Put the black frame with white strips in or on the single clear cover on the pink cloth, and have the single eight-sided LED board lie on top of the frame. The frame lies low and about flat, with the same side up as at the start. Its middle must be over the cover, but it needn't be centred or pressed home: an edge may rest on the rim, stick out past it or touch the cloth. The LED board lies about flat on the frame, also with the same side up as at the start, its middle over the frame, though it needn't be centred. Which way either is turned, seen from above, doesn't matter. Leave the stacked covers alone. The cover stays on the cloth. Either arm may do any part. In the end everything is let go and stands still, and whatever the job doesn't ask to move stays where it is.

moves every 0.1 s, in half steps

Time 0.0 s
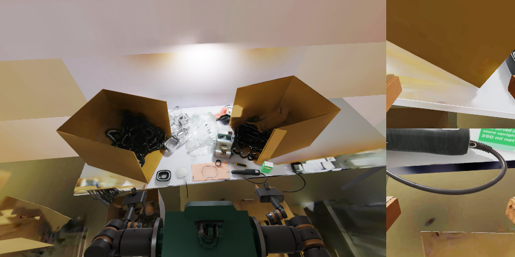C548 R619787374499561579600500501072e632776247 L405786371498535594596473512072e418771227

L515496496496504509500
L533494492491508516500
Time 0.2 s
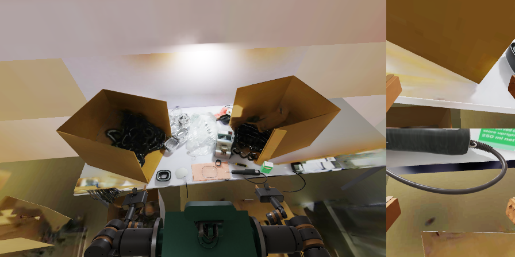C548 R619788374499561579600500502072e632776247 L407786370498537593597479511072e419771228

L553490490485514524500
L568486486479518532500
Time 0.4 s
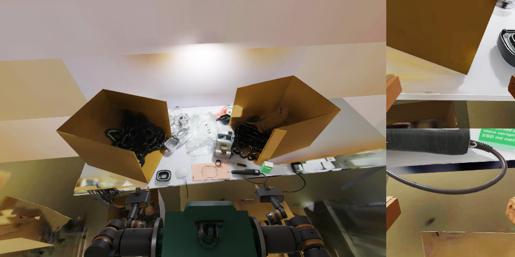C548 R619788374499561579600500502072e632776247 L411786369498542591599488507072e421772229

L578480486478522536494
L586480485477528538494
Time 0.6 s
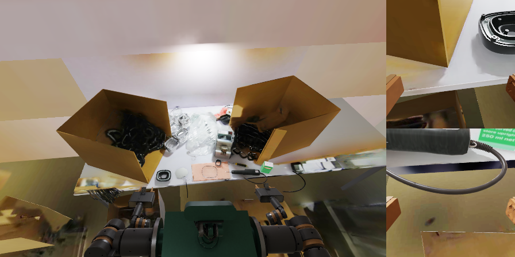C548 R619788374499561579600500502072e632776247 L419784368498550586600505500069e425775233

L581482496471534538494e507548600
L574484505468536539495e509554644
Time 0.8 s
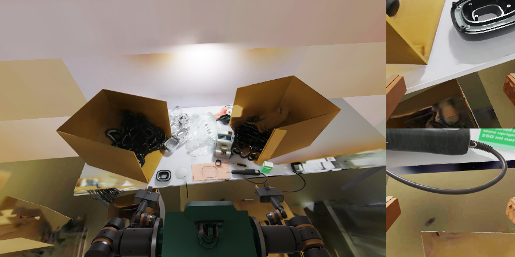C548 R619787374499561579600500502072e632776247 L429783367500563577596523482065e427781248

L563482520470542537495
L552486527465546536500
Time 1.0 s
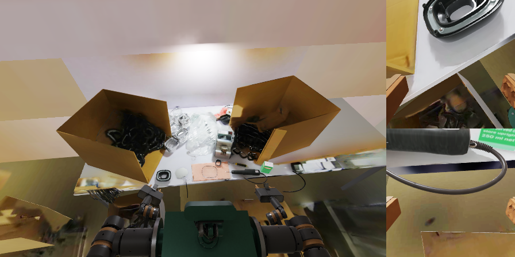C548 R619787374499561579600500502072e632776247 L435782368502574567587532462062e428785267

L542486537465548534495
L536488542464550528500e522480681
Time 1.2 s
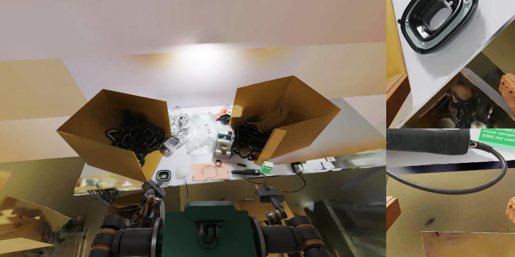C548 R619787374499561579600500502072e632776247 L440782372504584554572535440059e430785288

L526492545464550525495e517464660
L522496547463552522500
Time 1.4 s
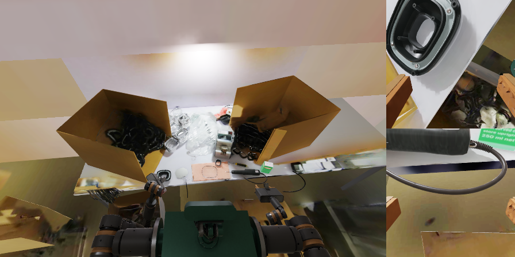C548 R619787374499561579600500502072e632776247 L443782375506590544560532426057e432782302

L517498548462554517500
L516498549463554510500
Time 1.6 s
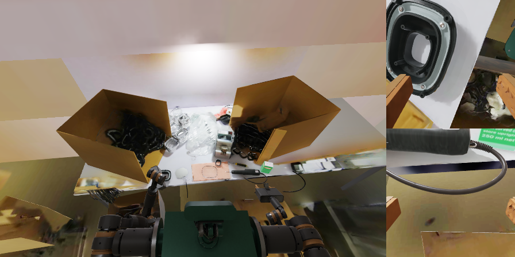C548 R619787374499561579600500502072e632776247 L446782381508597524534520408056e431775318

L510500540468546506495
L508500533474540505495
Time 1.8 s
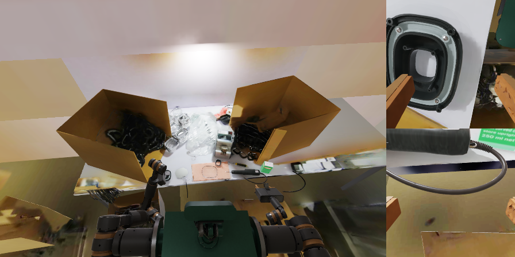C548 R619787374499561579600500502072e632776247 L447782385509599511517509402053e431770327

L505500524480530503500
L504500518486522499500
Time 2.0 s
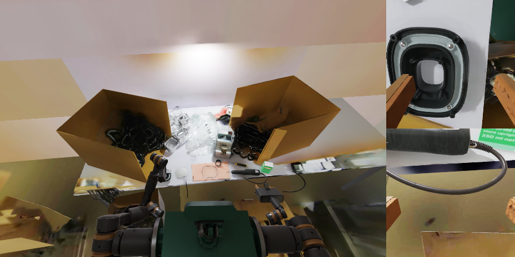C548 R619787374499561579600500502072e632776247 L449782388510599503506502400052e431766332

L501502508493512500500
hold
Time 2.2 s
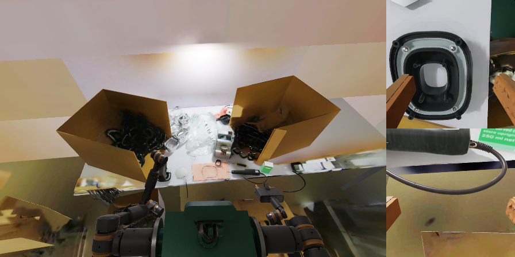C548 R619787374499561579600500502072e632776247 L449782389510599501503500400052e430765334

L496504495
L496504495
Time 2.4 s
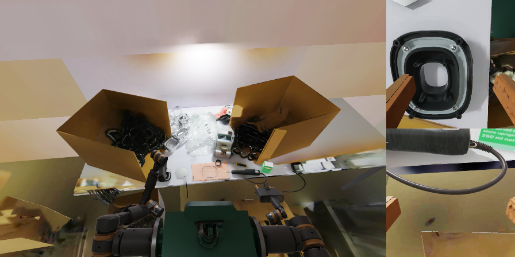C548 R619787374499561579600500502072e632776247 L449782389510599501503501400052e430765334

L498504496
hold
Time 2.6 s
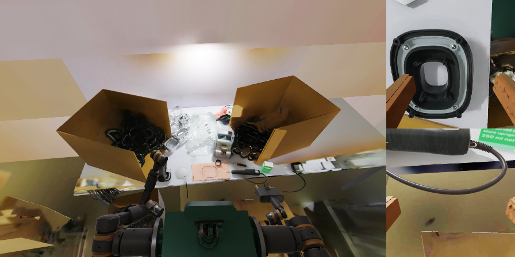C548 R619787374499561579600500502072e632776247 L448782389510600501503501400052e430765334

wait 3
L488518496500500500494
L476536492500500500494
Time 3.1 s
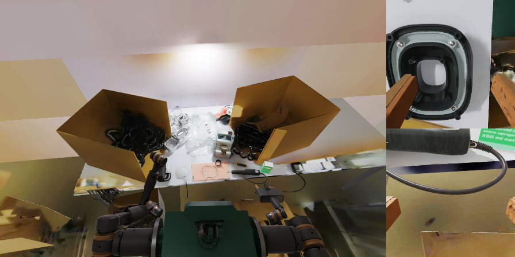C548 R619787374499561579600500502072e632776247 L447785388510600501503501400048e428766332

L477542490499500502495
L482542494
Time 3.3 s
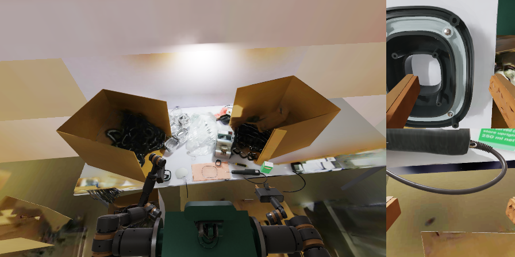C548 R619787374499561579600500502072e632776247 L444789387509600501503501400046e426769330

L491534496
L497526498
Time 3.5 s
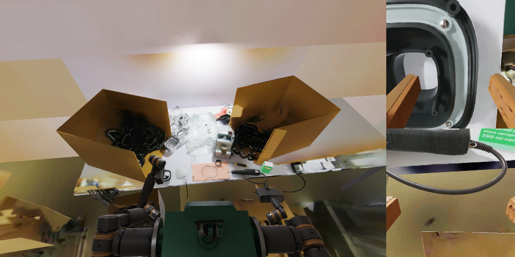C548 R619787374499561579600500502072e632776247 L444792387509600501503501400045e425770328

L498518499
L498514499
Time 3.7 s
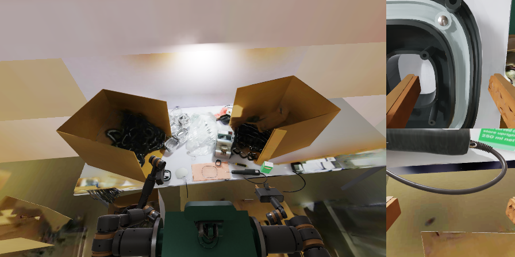C548 R619787374499561579600500502072e632776247 L444794387509600501503501400045e424770327

L500510500500500500494
L500506500500500500494
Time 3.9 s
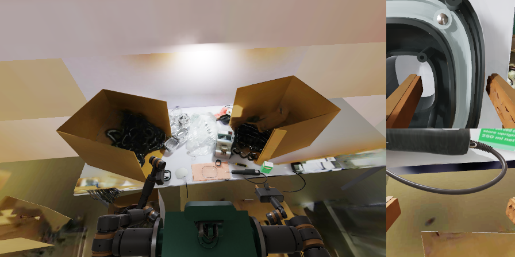C548 R619787374499561579600500502072e632776247 L444795387510600501503501400041e424771327

L500502500500500500487
L500502500500500500487
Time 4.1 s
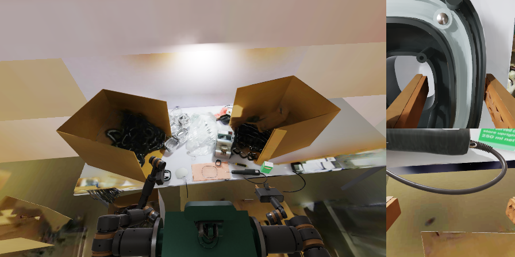C548 R619787374499561579600500502072e632776247 L444795387510600501503501400032e424771327

L500500500500500500487
L498500499500500500487
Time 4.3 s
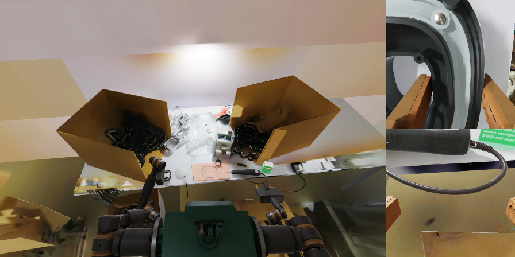C548 R619787374499561579600500502072e632776247 L444795387510600501504501400029e424771327

L500500500500500500487
L500500500500500500494
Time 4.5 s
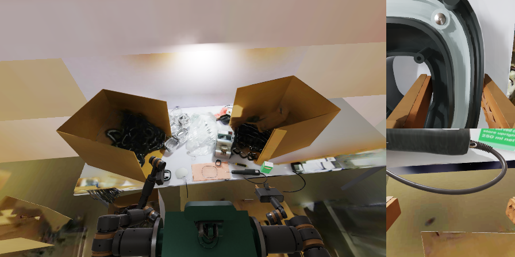C548 R619787374499561579600500502072e632776247 L444795387510600501503501400028e424771327

L500476500500500500494
L501452498500500500494
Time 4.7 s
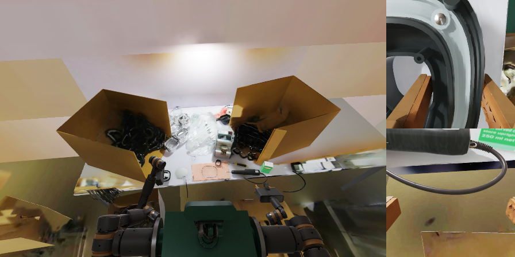C548 R619787374499561579600500502072e632776247 L443793386509600500503500400029e425770328

L536442509501500498504
L568440519
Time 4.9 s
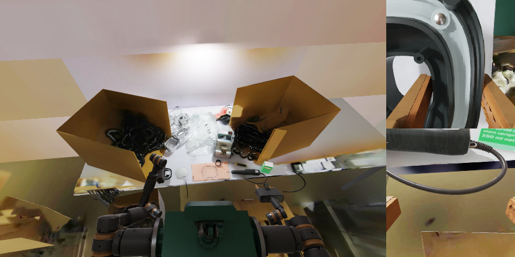C548 R619787374499561579600500502072e632776247 L446788387509600500504500400029e427768330

L599464524500504500500
L621490525
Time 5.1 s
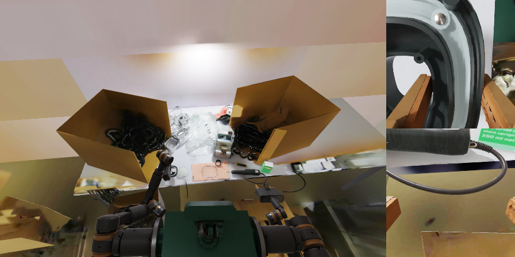C548 R619787374499561579600500502072e632776247 L460784390509600500503500400029e436763335

L627496520
L628498519500504500500
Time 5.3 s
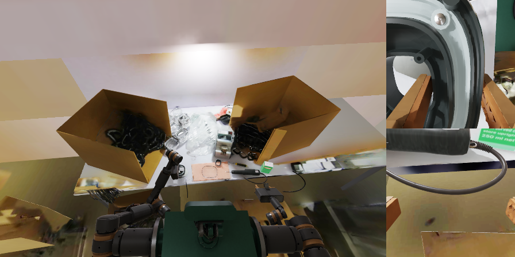C548 R619787374499561579600500502072e632776247 L474784393509600500502500400029e444759336

L629498514
L629496511
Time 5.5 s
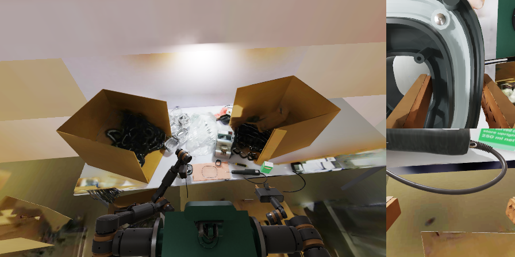C548 R619787374499561579600500502072e632776247 L488784394509600500501500400029e451754337

L618496506500504500500
L605496503
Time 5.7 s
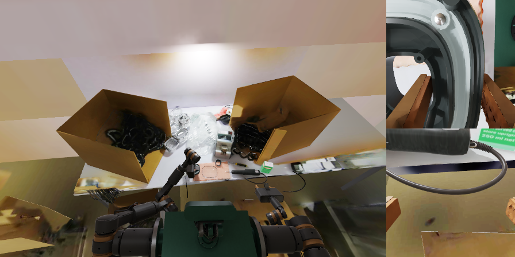C548 R619787374499561579600500502072e632776247 L500784395509600500500500400029e457749337

L579496502
L558496499
